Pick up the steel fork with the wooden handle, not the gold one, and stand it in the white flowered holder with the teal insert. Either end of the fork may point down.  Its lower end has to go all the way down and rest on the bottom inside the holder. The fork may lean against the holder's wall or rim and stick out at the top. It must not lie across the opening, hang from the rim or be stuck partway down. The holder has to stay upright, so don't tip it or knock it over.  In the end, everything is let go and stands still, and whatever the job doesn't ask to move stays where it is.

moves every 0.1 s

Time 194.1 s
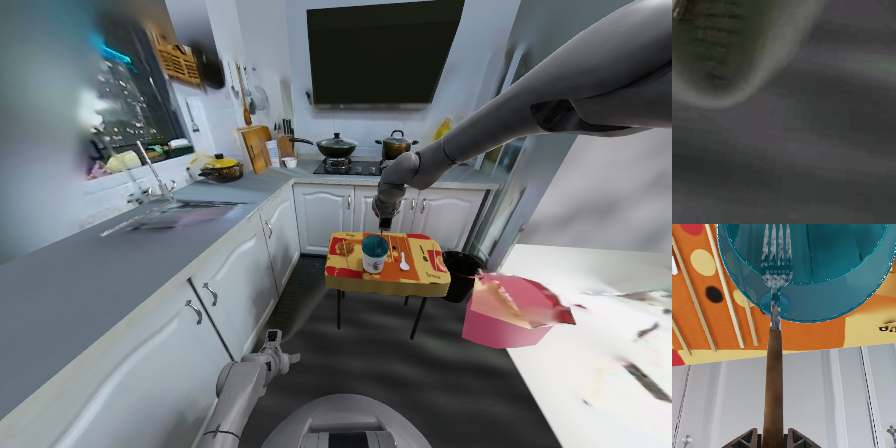C530 R548600428518570569403500525010e580499310 L443713349498586551600501502119e435610229 E500530

R498519498
R498519498
R499517498
R500513498
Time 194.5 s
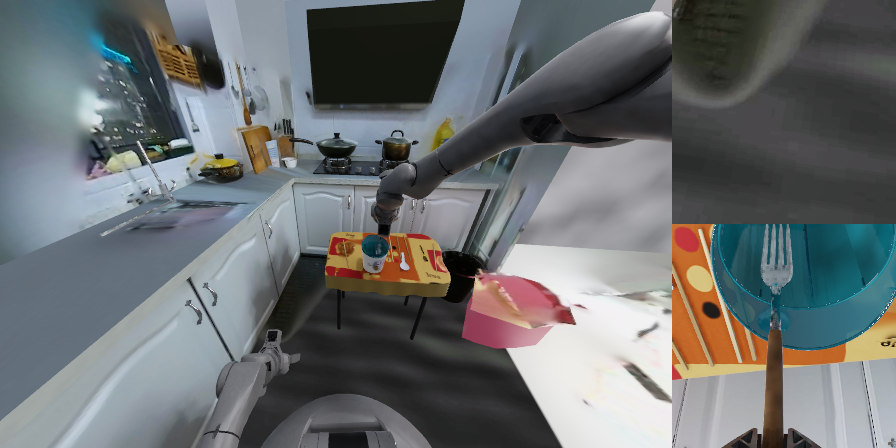C530 R548606427518570569403500525010e580502311 L443713349498586551600501502119e435610229 E500530

R499512499
R499513499
R499513499
R500511499
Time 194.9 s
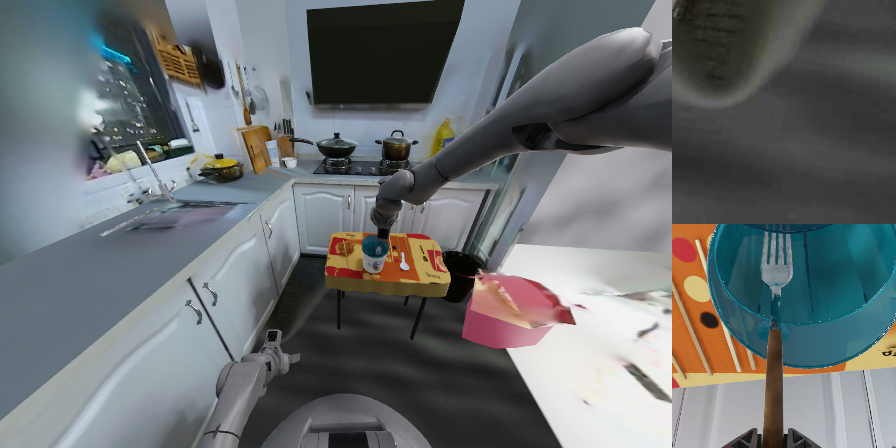C530 R548610427518570569403500525010e579504312 L443713349498586551600501502119e435610229 E500530

R499510499
R499509500
R499509500
R500508499
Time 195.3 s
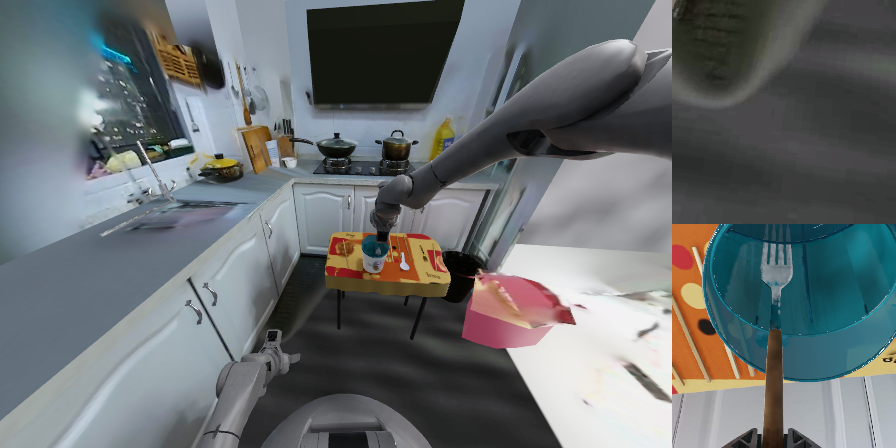C530 R547612427518570569403500525010e579505313 L443713349498586551600501502119e435610229 E500530

R500508499
R500507499
R499507499
R500506500
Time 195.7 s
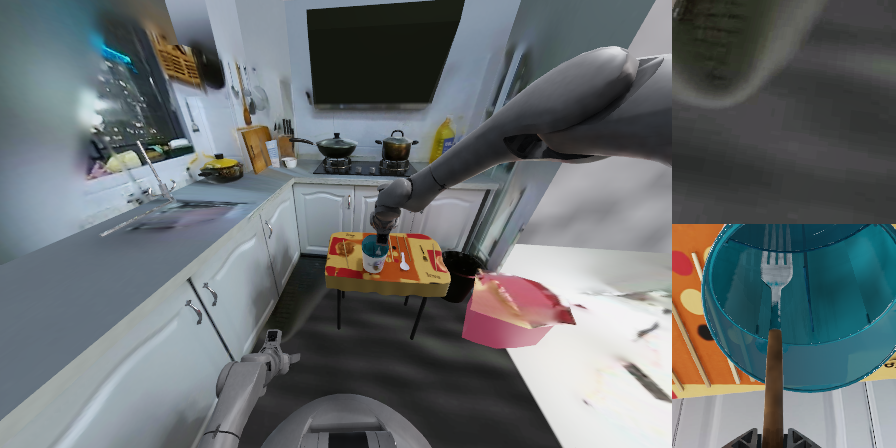C530 R547614427518570569403500525010e579507313 L443713349498586551600501502119e435610229 E500530

R500506500
R500505500
R499505499
R499504499
